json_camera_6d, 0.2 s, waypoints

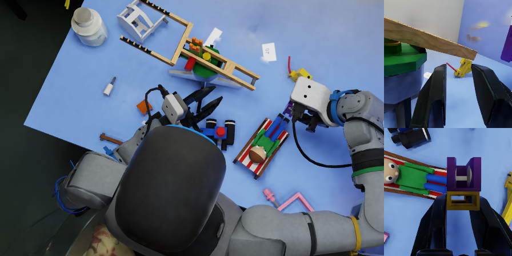R 224 -33 905, -44 0 90, 41 -89 20, 20. L 48 -70 922, 83 -56 -3, 53 79 -31, 24. Camera 1008, 0 -22 -98
{"right": {"position": [0.224, -0.033, 0.905], "rotation": [-0.798, -0.459, -0.391, 0.413, -0.888, 0.202], "gripper": 0.020}, "left": {"position": [0.048, -0.070, 0.922], "rotation": [-0.194, -0.238, -0.952, 0.528, 0.793, -0.306], "gripper": 0.024}}

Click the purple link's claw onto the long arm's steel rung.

{"right": {"position": [0.189, -0.073, 0.889], "rotation": [-0.807, -0.452, -0.380, 0.399, -0.892, 0.213], "gripper": 0.000}, "left": {"position": [0.066, -0.066, 0.928], "rotation": [-0.144, -0.152, -0.978, 0.478, 0.855, -0.203], "gripper": 0.023}}
